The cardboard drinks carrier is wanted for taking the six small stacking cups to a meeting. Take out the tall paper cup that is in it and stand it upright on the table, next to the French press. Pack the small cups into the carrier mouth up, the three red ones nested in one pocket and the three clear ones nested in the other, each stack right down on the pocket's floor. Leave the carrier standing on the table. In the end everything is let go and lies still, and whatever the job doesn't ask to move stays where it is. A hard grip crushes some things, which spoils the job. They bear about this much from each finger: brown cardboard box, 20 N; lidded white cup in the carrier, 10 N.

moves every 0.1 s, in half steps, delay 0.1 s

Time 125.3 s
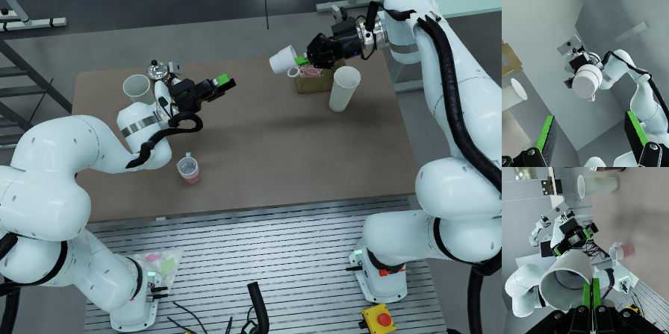C566 R528698416409540490540592502004e598648307 L484705408590468529483413454076e398650301

R541498538508494481496 L479498508480506498500
R555494558510492477496 L473496513478506500500
R537494538506492484496 L481492506486504501500
R533500535506492484496 L483494506486504501500
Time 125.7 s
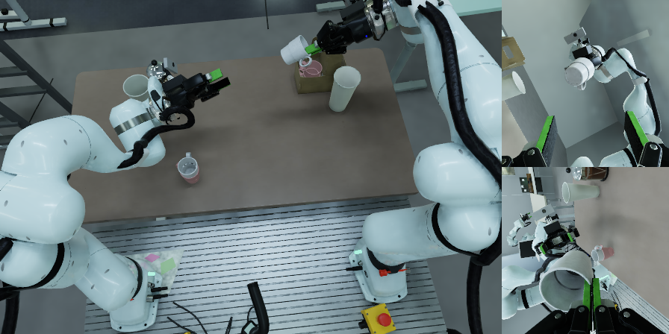C566 R536697424415551489551586510004e599649314 L480703409591471529481408465076e395650299

R540500542508492481496 L479498510480504500500
R553496557508492479496 L471494513478504502500
R537498538503494486496 L479492508486504501500
R535502535506494484496 L475492510486504501500
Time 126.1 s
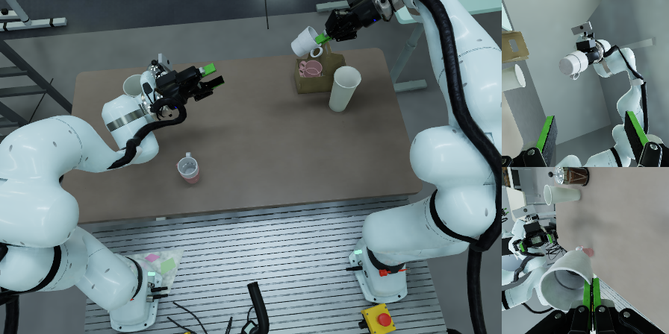C566 R544697433422562488560578517004e599650323 L476702411592475530481404478076e393649297

R540502542508492481496 L464494517482506500500
R551500557508490477496 L450488521478506500500
R536502540503492486496 L467490513486504501500
R537504538505492486496 L475494510486504501500
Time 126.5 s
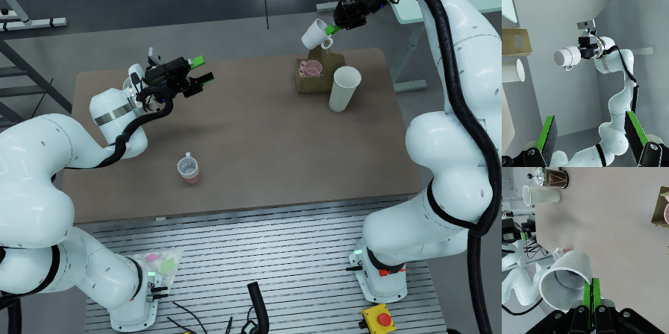C566 R552698442432572488568569524004e600653332 L468700414593478530480402490076e391649295

R542502540508492483496 L471494513480504500500
R553504555506490476496 L458488518478506500500
R534504539504492484496 L471492509486504501500
R537508536504492484496 L479494508486504501500
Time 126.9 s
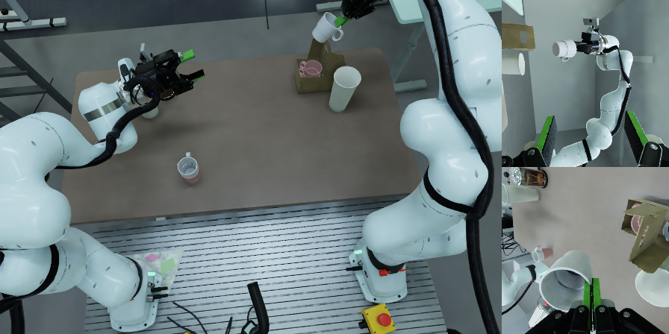C566 R560699451441580488574559531004e600658342 L462698417594482530480402503076e390649294

R547508539508492483496 L475494512482504500500
R557512550508490479496 L464490517478506500500
R537512536503494486496 L475492510486504501500
R536520526504494484496 L481498506486504501500
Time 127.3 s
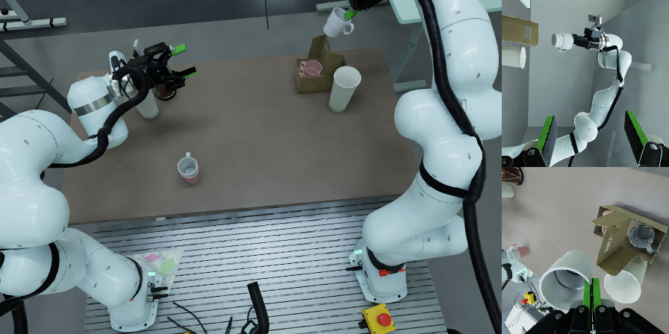C566 R569702460452587488579549538004e601663351 L457696419594485529480403516076e389649294

R544528524508492479496 L477498510480506500500
R555540531508488475496 L468492515476506500500
R540556522508488479496 L473492513476506500500
R531564509508490479496 L479498510478506500500
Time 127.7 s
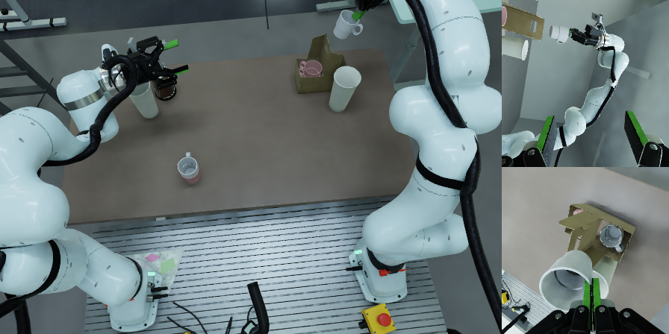C566 R577709465465593490582535546004e600666355 L452695421595489528480407531076e389649295

R524568496508490477496 L479496510478506500500
R515540493506494484496 L483498506486504501500
R504544496505496488496 L489498505486504501500
R502548498505496488496 L490500503484506500500
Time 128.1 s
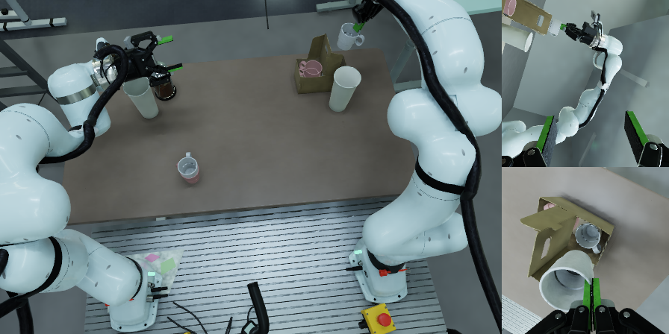C566 R581721466478597493582522552004e598664352 L449694423596493526481412543076e389649296

R497558494503494486496 L487498507484506500500
R494546495503496488496 L487498507486504499500
R504524496503498492496 L494502503490502499500
R500518496 L494500501490502501500
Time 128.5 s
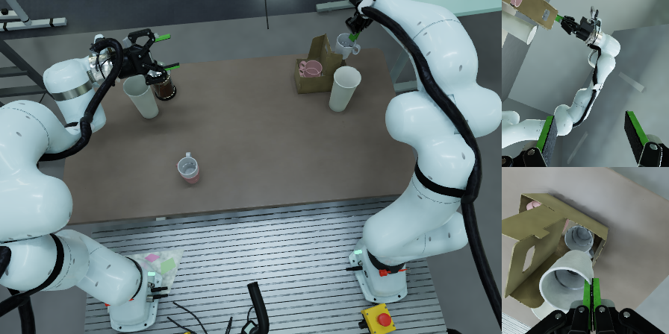C566 R580731465486599494582515556004e596663350 L447694423597495524482417552076e389650297

R496518498500498496496 L494500501488504501500
R498520498 L494498503488504501500
R498516500 L494502503490504499500
R500512500502500498496 L494502503492502499500
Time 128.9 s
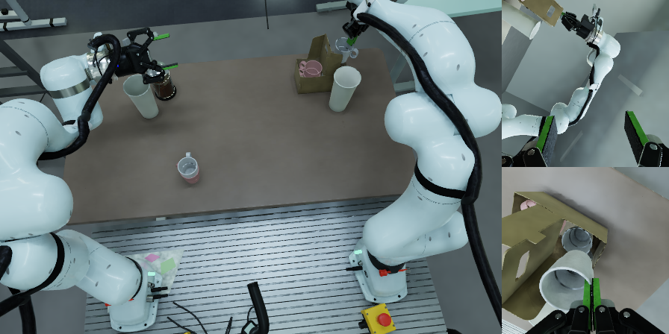C566 R579735465488599494581513557004e595662350 L446693424597497523484421559076e389650298

R500512500 L496502502492502499500
R498514498502498496496 L496500502492502501500
R500508498 L496500502480506500500
R500504498 L494500503468508501500
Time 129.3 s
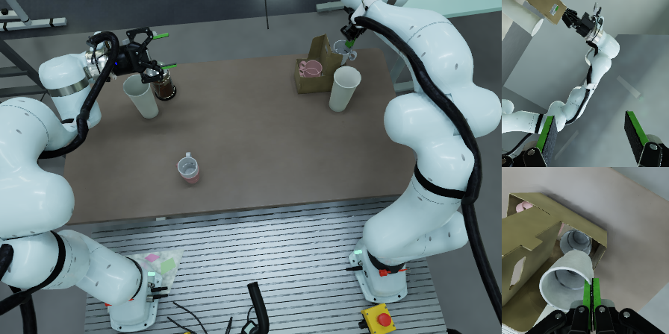C566 R578738465490599495581511558004e595662349 L445693424598498521484425565076e390650299

L496502504480506500500
R502498498 L496500502
R502498498
R502498498
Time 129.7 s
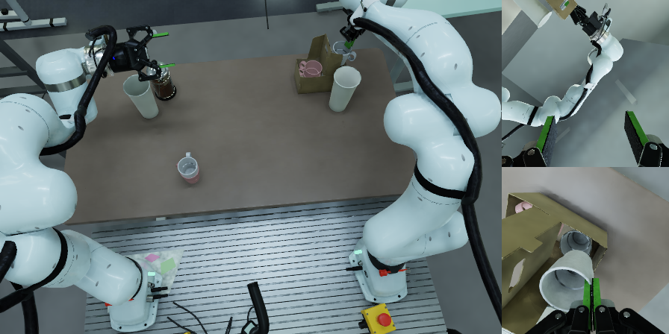C566 R578738465490599496581511558004e595662349 L445693424598500518487433573076e390650300

hold
hold
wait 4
R485518505
R471538507498498500496
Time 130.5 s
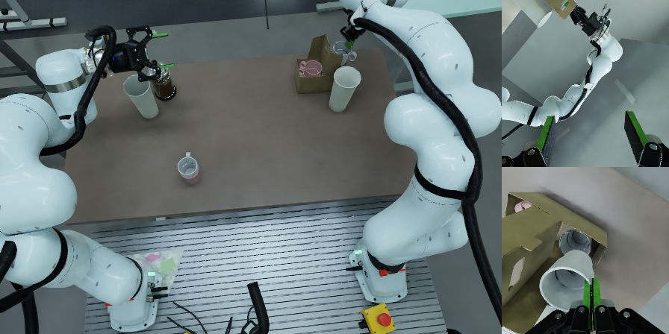C566 R578738465490599496581511558004e595662349 L444693424598500518486433573076e390650300

R473558505
R490562503
R502534500
R500528498
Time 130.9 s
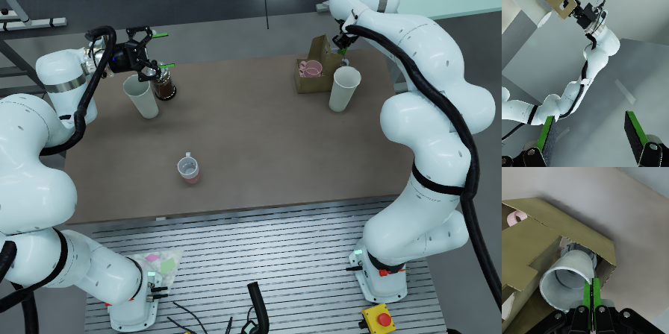C566 R574749466490599495581511558004e593664352 L444693424598500518486433573076e390650300

R498526500
R498536498
R498522502
R498514502
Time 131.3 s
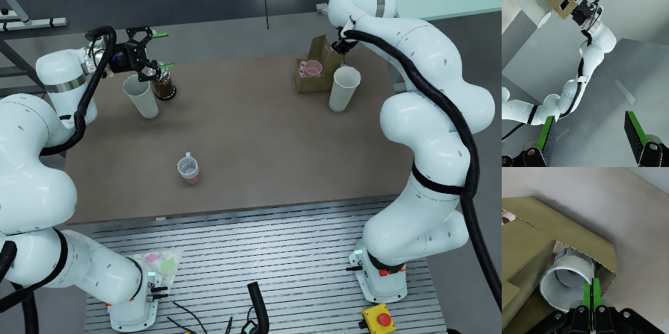C566 R574754465491599495581511558004e593664352 L444693424598500518486433573076e390650300

R498514502
R498520502
R498520502
R498516502
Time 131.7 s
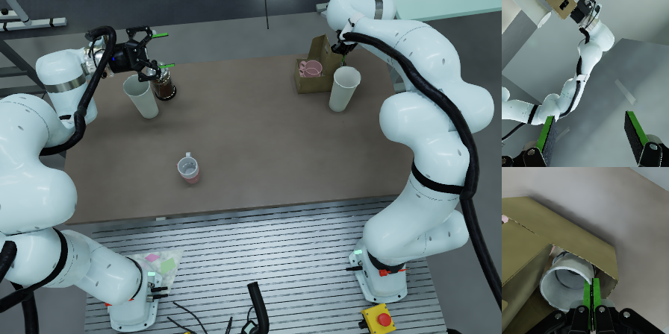C566 R574757465491599495581511558004e593664352 L444693424598500518486433573076e390650300

R498514502
R498514502
R498510502
R498510502
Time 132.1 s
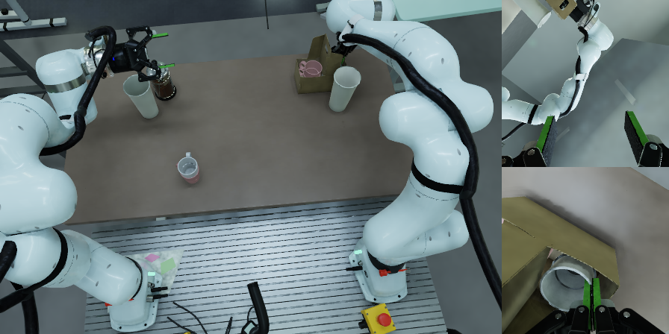C566 R574759465490599495581511558004e593664353 L444693424598500518486433573076e390650300

R498510502
R498510502
R500510502
R500510502
R500510502
R500510502
R500510502
R500510502
R500510502
R500510502
R500510502
R500508502500500500514
R500504502500500500507
R500502500500500500506
R500490502
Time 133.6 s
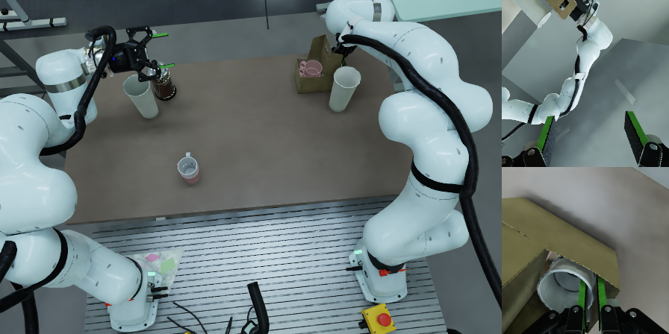C566 R574761465490599495581511558012e593665353 L444693424598500518486433573076e390650300

R504448502
R508414503
R512388501
R514390497
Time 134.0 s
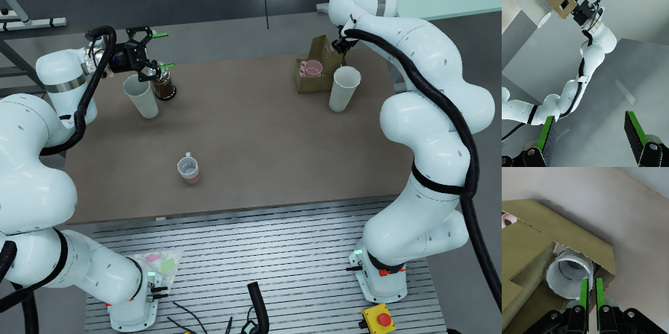C566 R574750466490599496580511559010e594664352 L444693424598500518486433573076e390650300

R516394498
R517386496
R498388476498494500500
R480398458498486500500
